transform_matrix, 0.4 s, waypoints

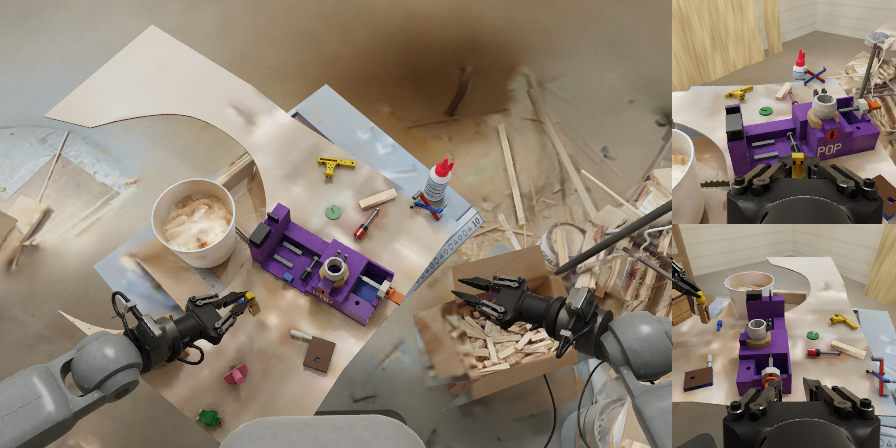R 392 -286 185, 49 68 -55, 82 -58 1, 27. L 397 105 143, 57 -64 -52, -76 -66 -2, 16. Camera 70 -43 1113, 44 -2 -90, -3 -100 1
right matrix: 0.310 0.817 0.485 0.392 0.450 -0.576 0.682 -0.286 0.837 0.006 -0.547 0.185; gripper: 0.027
left matrix: 0.327 -0.755 0.568 0.397 -0.402 -0.655 -0.639 0.105 0.855 -0.020 -0.518 0.143; gripper: 0.016

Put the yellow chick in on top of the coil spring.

right matrix: 0.310 0.818 0.485 0.392 0.450 -0.576 0.683 -0.286 0.838 0.007 -0.546 0.185; gripper: 0.026
left matrix: 0.389 -0.579 0.717 0.454 -0.325 -0.814 -0.481 -0.035 0.862 -0.045 -0.505 0.212; gripper: 0.000
